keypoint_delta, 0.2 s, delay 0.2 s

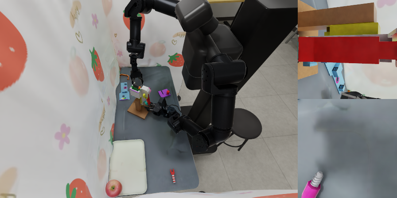R -90 887 750, 14 91 -38, 98 -8 17, 52. L -15 900 549, -85 26 45, 47 1 88, 25. Camera 956, 0 83 56, 100 0 0

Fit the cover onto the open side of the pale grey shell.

R491494495476503521468504480 L500500500498500495502500503
